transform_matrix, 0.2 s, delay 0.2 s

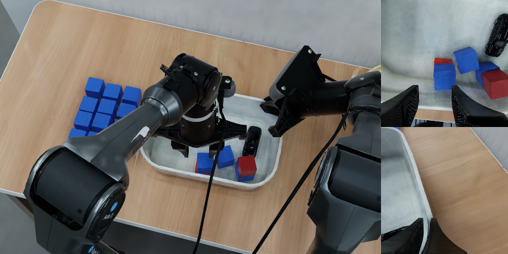R 379 -51 68, 15 66 -73, 94 -33 -11, 10. L 242 52 91, -7 -7 -100, 22 -97 5, 40. Camera -115 -28 959, 41 11 -90, 26 -97 0
right matrix: 0.315 0.936 0.154 0.379 0.668 -0.334 0.664 -0.051 0.674 -0.106 -0.731 0.068; gripper: 0.010
left matrix: 0.974 0.217 -0.067 0.242 0.213 -0.975 -0.067 0.052 -0.080 0.051 -0.996 0.091; gripper: 0.040

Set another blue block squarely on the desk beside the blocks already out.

right matrix: 0.315 0.937 0.154 0.379 0.669 -0.334 0.664 -0.051 0.674 -0.106 -0.731 0.068; gripper: 0.005
left matrix: 0.965 0.233 -0.118 0.239 0.227 -0.972 -0.062 0.038 -0.129 0.033 -0.991 0.081
